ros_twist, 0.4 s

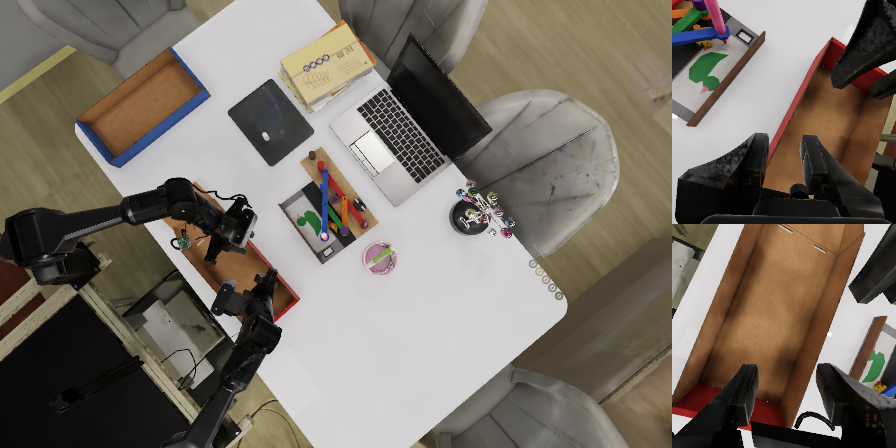R 343 -81 117, 4 37 -93, 90 40 20, 49. L 391 28 125, 7 -51 -86, -88 -43 18, 26. Camera 533 -142 1063, 6 7 -100, 77 -64 0

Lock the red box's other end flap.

right_twist: {linear: {x: 0.005, y: 0.006, z: 0.001}, angular: {x: 0.04, y: 0.04, z: -0.04}}
right_gripper: {position: 0.050}
left_twist: {linear: {x: 0.002, y: 0.010, z: 0.001}, angular: {x: 0.03, y: 0.01, z: 0.05}}
left_gripper: {position: 0.025}
